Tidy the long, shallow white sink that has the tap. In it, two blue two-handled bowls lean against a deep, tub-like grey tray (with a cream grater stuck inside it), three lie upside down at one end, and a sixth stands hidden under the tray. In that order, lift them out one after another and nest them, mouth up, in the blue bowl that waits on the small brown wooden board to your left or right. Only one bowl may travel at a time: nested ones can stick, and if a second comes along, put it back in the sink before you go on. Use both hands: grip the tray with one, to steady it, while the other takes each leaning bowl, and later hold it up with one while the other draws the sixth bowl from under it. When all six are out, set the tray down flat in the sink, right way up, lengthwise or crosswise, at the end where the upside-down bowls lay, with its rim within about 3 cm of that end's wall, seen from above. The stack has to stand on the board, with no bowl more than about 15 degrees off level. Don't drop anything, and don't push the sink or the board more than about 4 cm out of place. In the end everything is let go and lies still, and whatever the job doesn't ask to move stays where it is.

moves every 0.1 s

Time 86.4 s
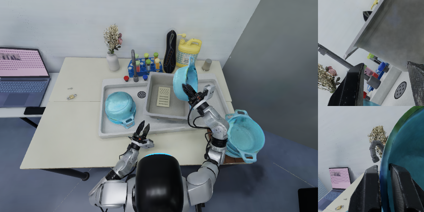C559 R534631355442484580569541559007e570668287 L493683334540482590555583493035e445691255

R537498484504506489494 L502511501493497513500
R537495483504507489494 L500510502493497513500
R538494481504507487494 L499510503492496514500
R536494484504507488494 L499508502492497513500
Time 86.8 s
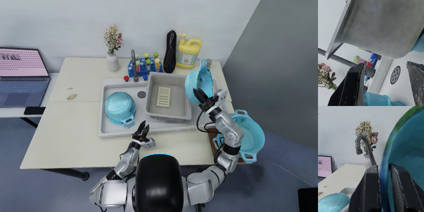C559 R543630349443489582577528557007e577664281 L493686335539495592543590487035e445691256

R535491482503508488494 L496507503491496513500
R537488480503509487494 L494507503490496513500
R535488482503509489494 L493506503492496511500
R534488481502508489494 L491506503491496512500
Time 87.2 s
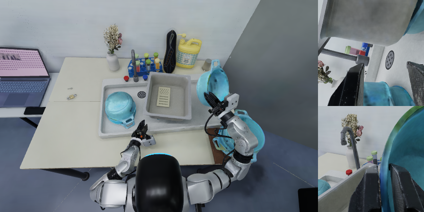C559 R554627342447496585584510553007e583659273 L491689336534512593528593478035e445691260

R536488478501509487494 L489507503489495513500
R534490482501509488494 L490505503490496511500
R535494481499509488494 L487506502489495510500
R538498477496509486494 L484507502486493512500
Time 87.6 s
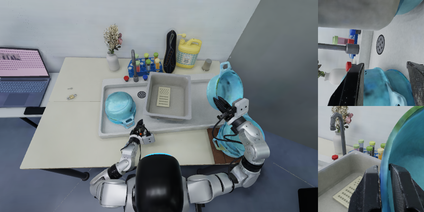C559 R562626334452507588587495548007e585654266 L487690338527529592516593466035e445689265

R533498483496509489494 L487505501490494509500
R532502482495509490494 L484506500489493508500
R532509480492509488494 L480509499485492510500
R535520479486511486494 L476507500483490511500
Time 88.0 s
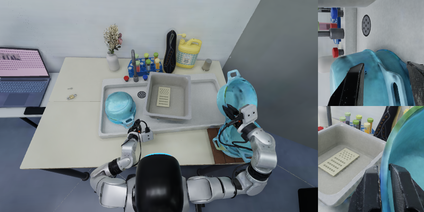C559 R571631327460523589589486544007e586650260 L482692338516546587509588453035e445687272

R531521479485509486494 L474510499482489511500e501490520
R528524480485509488494 L472515501482488510500
R528526481485509489494 L472515504482488510500
R521516487491507492494 L479510505488491507500
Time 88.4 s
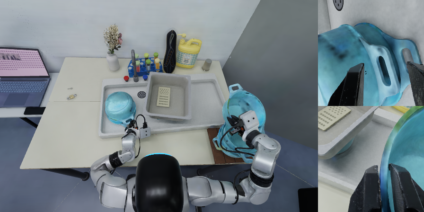C559 R578641320470546584589482542007e587648254 L475696338501564576505576436035e445683278

R521514488493506494494 L485508505493494504500
R520514488494505495494 L490507505497496502500
R522516487494506494494 L493505507498497501500
R519511490496506494494 L495504507
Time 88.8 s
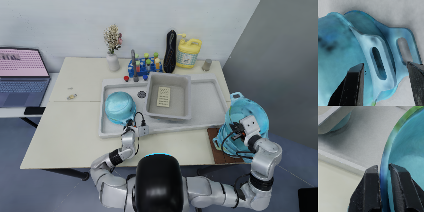C559 R582647317474554580589481542007e586649250 L472699339496568573506573432035e445682279

R517508492497505495494 L496503506499498501500e498494506
R515506494497505496494 L497502505e497493506
R515504494498504497494 L497502502
R514503495499504498494 L497503501
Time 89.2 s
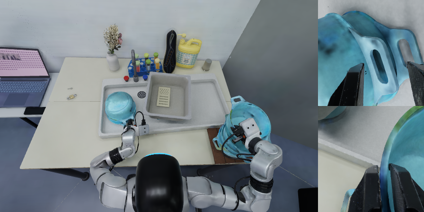C559 R585650314477559577588480542007e586649248 L471700340495569572506572431035e445681281

R514503495500504498494 L497500501
R514503495500505498494 L497500501
R515503494500505498494 L496499502
R513501495500504498494 L497499502
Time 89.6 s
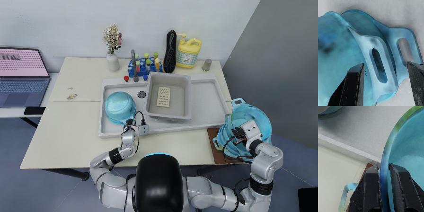C559 R586652313477559577589480542007e586651246 L471700340494569572506572431035e444681281

R512499497500504498494 L498499501
R510498499500504499494
R511498499501505499494 Le498496503
R510498499501505499494 Le498496503
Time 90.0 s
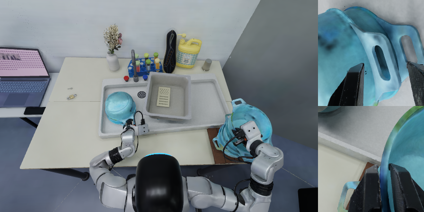C559 R586653312477560577588479542007e586651246 L470699341494569572506573432035e444680281

R510498499500505499494
R508498499500504499494 L503502499
R506499500 L501501499
R503499500
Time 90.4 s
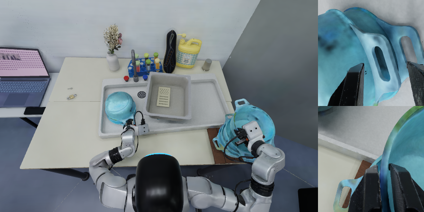C559 R588652312481559578590478539007e586650245 L471699341494569572506573432035e444680282

hold
hold
hold
hold
R500507495499499500494 L497503504497502499500
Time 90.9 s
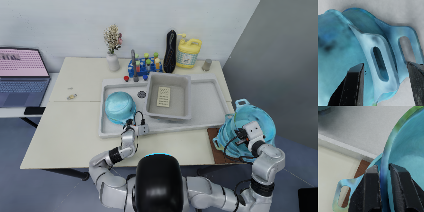C559 R589652312482560578590478538007e586651245 L471700341494569572506572431035e444679282

R501514491498499499494 L494506508495503498500
R500521492497499499494 L494510513495503498500
R497522497496499498494 L496512514496502499500
R497522500496499498494 L497512513
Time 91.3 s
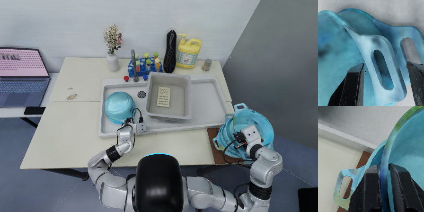C559 R590658310482562577590478538007e585653242 L469703344497572569505569428035e443679281

R498519501496499499494 L498511511
R498512501 L499506507
R498510500 L500504504
R499510500 L500502503
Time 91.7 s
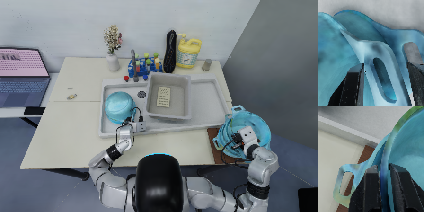C559 R589663310483564574589479539007e585655242 L468705346498573568505568427035e444680281

R498511500 L500503504
R498510501 L500503504
R498509500499500499494 L500503504
R499508500 L500502502
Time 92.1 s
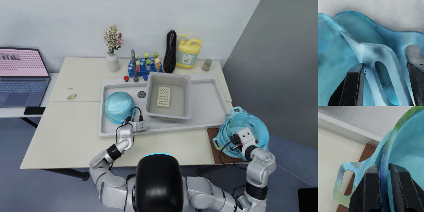C559 R589665310483564574589478540007e584657241 L468706347498573569505569427035e444680281

R499508500
R500507500
R499507499
R499506499
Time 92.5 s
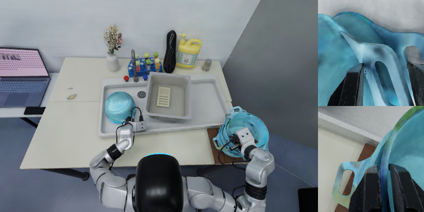C559 R589666310483564575589477540007e584657241 L469706347498573568505568427035e444680282

R499506499
R499505499
R499505498
R499505498
R499505498
R499503498499500502522 L500500500500500500465
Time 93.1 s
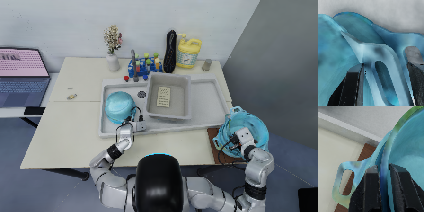C559 R589666310484564575589476540007e584657241 L469707348498573568505568427035e444680282

R500501499499500502522 L500500500500500500465
R500493495501500502516 L500502498498500500469
R500487492503500502500 L501504497497501500470
R501476490510500503500 L501504497497501500471
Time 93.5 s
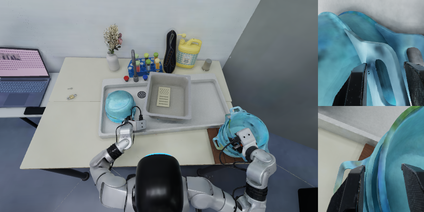C559 R590664309483562576589477538027e584657240 L468705349498571570505570429030e444680282

R501471489515499505500 L500504497498500500471
R500474492514499505500 L500501498502500500490
R498480495510498504500 L500498499506500500490
R497490497505498503500 L500492500514500501490
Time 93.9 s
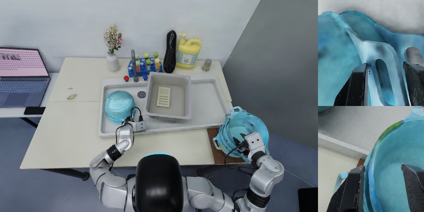C559 R591656307481551584591476535027e583660239 L468706348497569572505572431027e444681280

R498496498502498502500 L500484502521500501490
R497499499 L501479503525500501475
R497499499 L502475505527501501479
R497499499 L501469508530501502489
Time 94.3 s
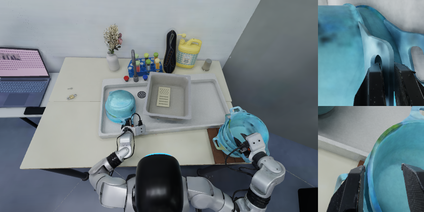C559 R591656306481550585591476535027e582660238 L467705347496554584505584446008e444685273

R497499499 L503466508532501502492
R498499500 L503463507532501502493
Re499496495 L502462505532500501493
Re499496495 L503460503529500501494
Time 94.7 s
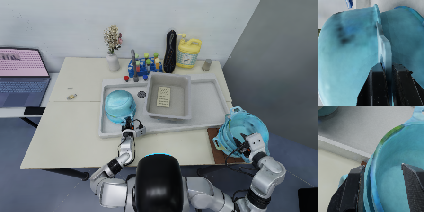C559 R590655306479549584590477536027e582659238 L468698348495527596503596473005e445688268

L502461502524500501495
L502460502521501502496
L502460502520501502496
L502466501517501501496
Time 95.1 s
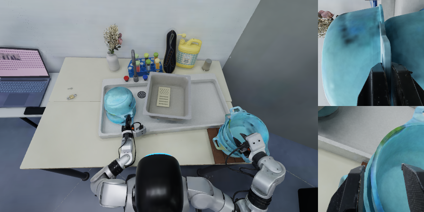C559 R590655306479549585590477536027e582659237 L468692348495514599502599486005e445689267

L501469500513500501496
L502471500511500501496
L502470500511500501496
L502470500511500501496
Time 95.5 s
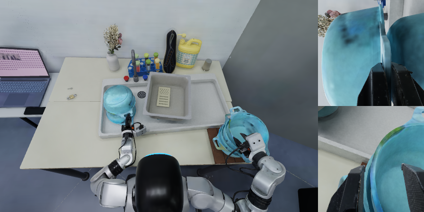C559 R590655306479549585590477536027e582659237 L468689348495511599502599489005e445689267

L502470500510501501496
L502471500510501501496
L502474500510500500496
L502477501510500500496
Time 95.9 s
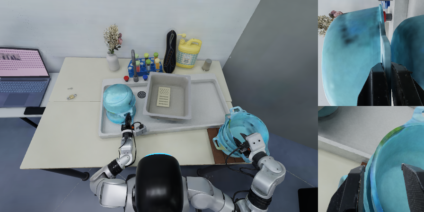C559 R590655306479549585590477536027e582659237 L468687347495510599501599490005e445688267

L501479501510500500496
L502479501509501501496
L502479501509501501496
L502480501509500500496
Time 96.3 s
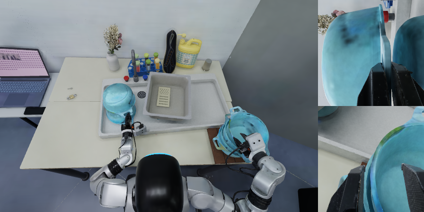C559 R590655306479549585590477536027e582659237 L468686348495509599501600491005e445688268

L501483500508500500496
L501489500505500500496
L500495500
L500497500
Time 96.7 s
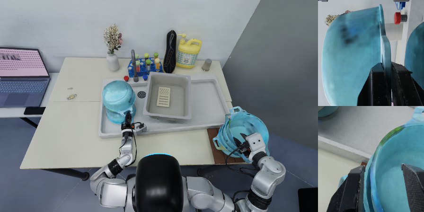C559 R590655306479549585590477536027e582659237 L469682348496502600501600498005e445688268

hold
hold
hold
hold
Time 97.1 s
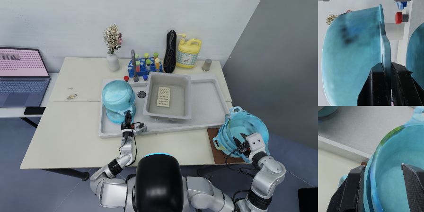C559 R590655306479549585590477536027e582659237 L469681348495502600501600498005e445688268

R492493505501499502517 L502491499501502499496
R484486511503498504517 L504482498502505497496
R478479519504496508510 L507482496504508495496
R477478523505495511500 L509487495504510493496
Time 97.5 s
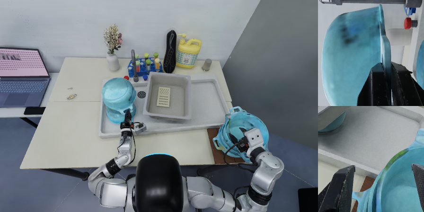C559 R586650310476545586590478537044e584657241 L470676347499499600503600501005e443687268

R478479526504494513500 L511492493504512492496
R486489517502496511500 L508495495503509493496
R485490519502496511500 L509497495504509493496
R483488523503495512500 L509498495504511492496
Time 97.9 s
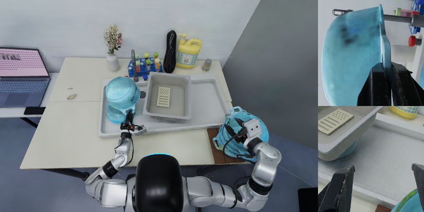C559 R578642319464535587590488542045e586655250 L473674345512492599512599507005e441687265

R479484528504494513500 L510499494505512491496
R476490529502494515500 L510497494505513489496
R473494529502494516500 L510496495505513488496
R474498526501494515500 L507498496503512490496
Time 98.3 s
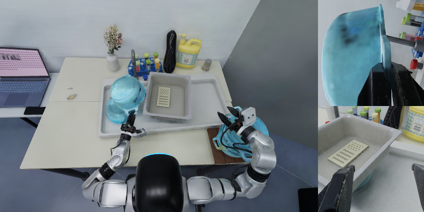C559 R571637327455523586588499547045e586654259 L476672343523484596523597511005e439686262

R471503525501495515500 L506497497502511489496
R469507526501495516500 L505496497502512487496
R468507523501495515500 L504496498501511487496
R466507521501495514500 L503495499501510487496
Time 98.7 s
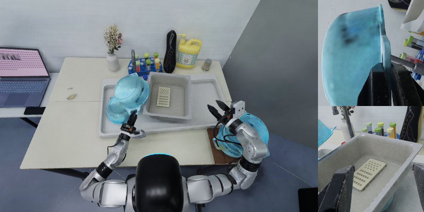C559 R562638336448512584585515551045e585658266 L479670342534476591536593512005e437685261

R463507520501496515500 L502494499501510486496
R463505518501495514500 L502494500501510486496
R461502517501496514500 L502493501500510485496
R460500517501496515500 L502492502499510484496
